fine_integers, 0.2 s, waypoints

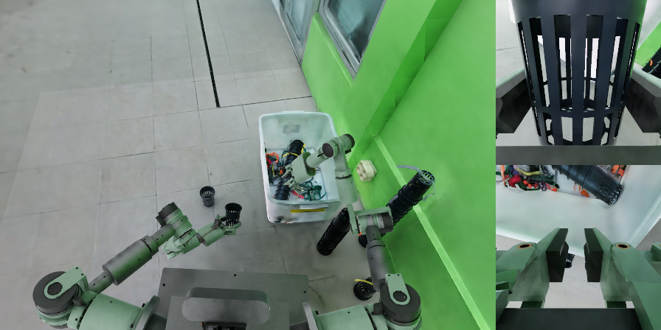R 586 -198 377, 19 31 -93, -94 -20 -26, 15. L 497 22 134, 62 -75 -23, -67 -66 34, 65. Camera -100 -26 1482, 56 0 -83, 4 -100 3
58591,-19820,37709,-21867,16992,558,1540,49684,2188,13379,19516,-5277,13054,6528

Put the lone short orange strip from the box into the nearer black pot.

62499,-17957,35414,-20636,19130,-589,1728,49679,2184,13379,19516,-5285,13059,6378
